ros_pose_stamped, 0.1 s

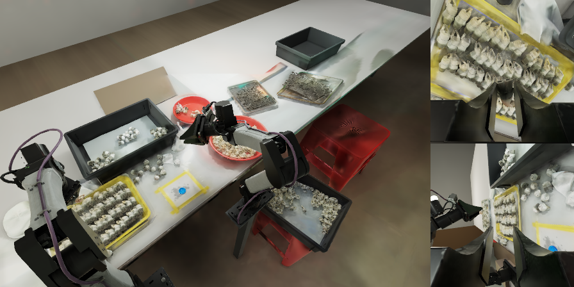R 316 -171 184, 75 59 -29, -9 -35 -93, 28. L 372 264 150, 43 18 -89, 51 -86 7, 23. Camera -211 120 837, 50 -42 -76, -65 -76 0
right_pose: {position: {x: 0.3160, y: -0.1715, z: 0.1844}, orientation: {x: -0.756, y: 0.269, z: -0.319, w: 0.504}}
right_gripper: {position: 0.0278}
left_pose: {position: {x: 0.3716, y: 0.2638, z: 0.1498}, orientation: {x: -0.935, y: -0.263, z: -0.237, w: 0.030}}
left_gripper: {position: 0.0231}

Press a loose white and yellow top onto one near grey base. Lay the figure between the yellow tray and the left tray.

right_pose: {position: {x: 0.3003, y: -0.1968, z: 0.1625}, orientation: {x: -0.781, y: 0.338, z: -0.257, w: 0.458}}
right_gripper: {position: 0.0270}
left_pose: {position: {x: 0.3726, y: 0.3111, z: 0.1597}, orientation: {x: -0.946, y: -0.209, z: -0.244, w: 0.031}}
left_gripper: {position: 0.0000}
